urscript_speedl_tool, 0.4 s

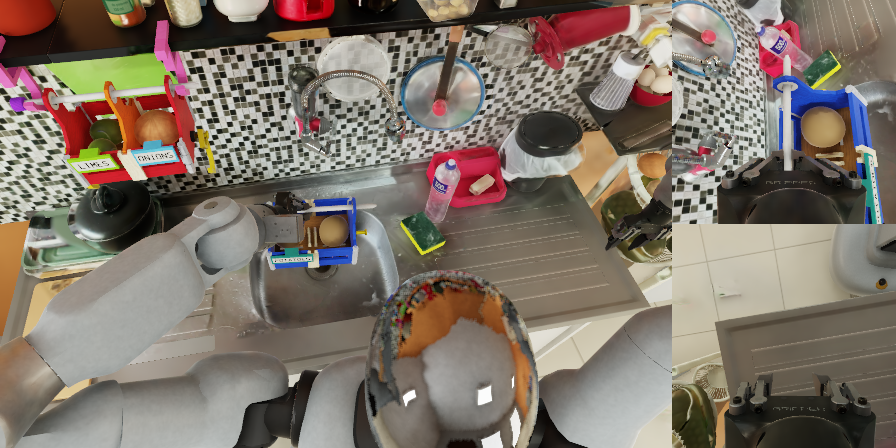R 634 825 476, 0 100 0, -100 0 0, 48. L -53 709 498, 36 68 64, 6 67 -74, 10. Camera 1127, 0 84 55, 100 0 0

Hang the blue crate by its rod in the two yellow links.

speedl(in_tool([0.000, 0.000, 0.000, 0.00, 0.00, 0.00]), a=5) # right
rq_move(131) # right
speedl(in_tool([-0.175, -0.070, -0.129, 0.55, -0.04, 0.20]), a=5) # left
rq_move(255) # left
